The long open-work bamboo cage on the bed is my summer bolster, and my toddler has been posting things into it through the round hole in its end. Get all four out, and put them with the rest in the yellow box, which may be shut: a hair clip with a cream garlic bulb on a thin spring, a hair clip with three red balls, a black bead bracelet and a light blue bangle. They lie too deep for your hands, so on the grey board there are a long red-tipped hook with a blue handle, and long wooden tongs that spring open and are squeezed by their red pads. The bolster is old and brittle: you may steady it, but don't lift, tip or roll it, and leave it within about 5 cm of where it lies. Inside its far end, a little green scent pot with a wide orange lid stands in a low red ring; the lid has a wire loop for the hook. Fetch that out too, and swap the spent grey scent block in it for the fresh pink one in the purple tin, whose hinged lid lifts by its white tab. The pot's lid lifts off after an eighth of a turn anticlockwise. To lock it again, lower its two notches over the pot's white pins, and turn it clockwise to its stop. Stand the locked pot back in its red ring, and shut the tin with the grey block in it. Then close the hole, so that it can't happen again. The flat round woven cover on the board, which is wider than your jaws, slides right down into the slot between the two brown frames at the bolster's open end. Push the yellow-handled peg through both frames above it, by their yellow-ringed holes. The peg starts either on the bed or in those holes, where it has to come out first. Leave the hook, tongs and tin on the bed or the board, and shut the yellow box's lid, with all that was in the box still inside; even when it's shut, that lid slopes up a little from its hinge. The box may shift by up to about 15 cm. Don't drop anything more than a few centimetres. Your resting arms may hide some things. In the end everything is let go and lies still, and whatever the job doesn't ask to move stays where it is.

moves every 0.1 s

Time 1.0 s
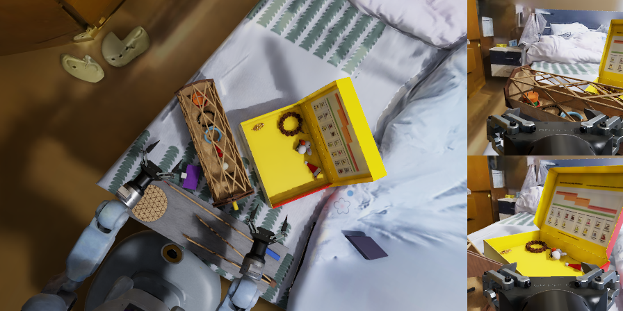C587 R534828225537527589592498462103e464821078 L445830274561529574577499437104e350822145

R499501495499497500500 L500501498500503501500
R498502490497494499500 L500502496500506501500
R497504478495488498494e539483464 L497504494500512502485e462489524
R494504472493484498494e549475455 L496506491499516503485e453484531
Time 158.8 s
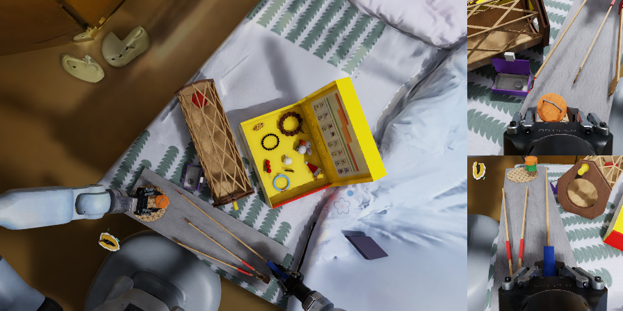C587 R531836171443569544563501578018e543735068 L432838228547588494486501401048e333708229

R507469480501505499490 L504506507
R503477490501503499490 L503504505
R498483489 L503504505
R494487482500501499490 L504504505499499499490
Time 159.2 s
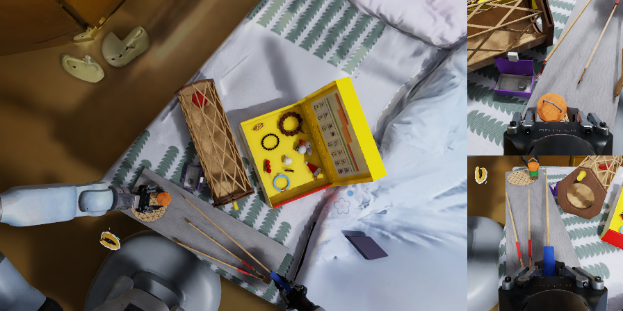C587 R532828163446570547566501575018e534744053 L433839230547588494486501401048e335709230

R494489482 L503505505
R494489487501501499490 L502504504
R496491490 L502503503
R495495492 L502502502
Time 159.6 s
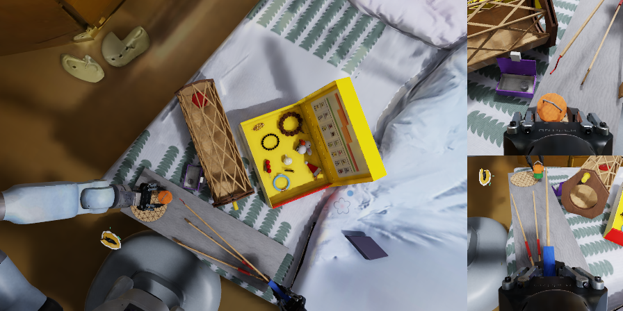C587 R530825158447570548567500574018e527749046 L434841231548588494486501401048e336709231

R495499493 L501502502
R494500493 L501502501
R495500493 L501501501
R495500493 L501501501
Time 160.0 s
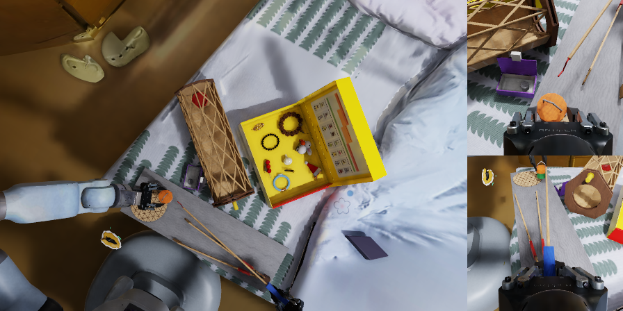C587 R529825155447570548567500574018e525750043 L434841231548588494486501401048e337710231

R495500493e495495494 L501501502
R496499496e498492496 L501501501
R498499498
hold
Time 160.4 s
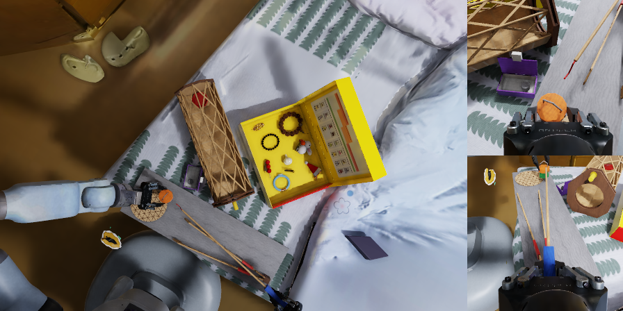C587 R528825154447570548567500574018e524749042 L434841232548588494486501401048e337710232

hold
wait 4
L506501498500501501490
L511501495
L516499492501502501490
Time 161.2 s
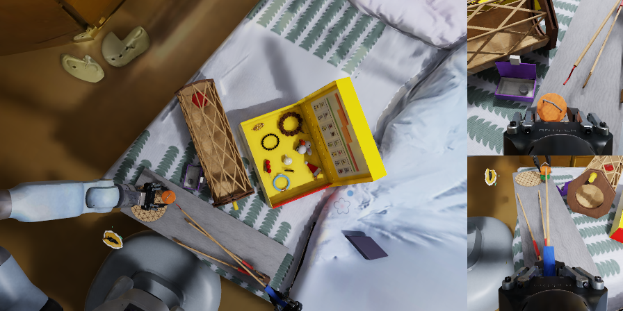C587 R527825154447570548567500574018e524749042 L438841231547588494486501401048e341709233

L517498489501503501490
L517495486
L516494485e507503504
L517496483e508506505
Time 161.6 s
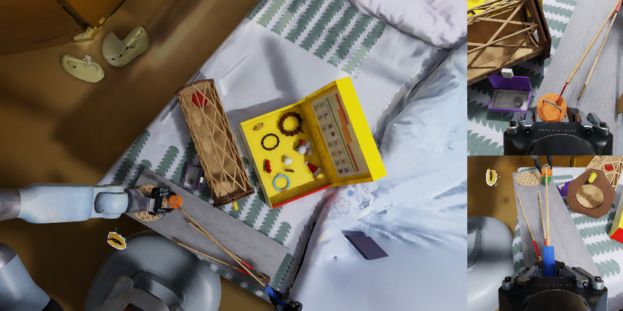C587 R527825154447570548567500574018e523749042 L444839226546588494484501401048e346710235

L518499481
L510507487
L503513494
L499513500
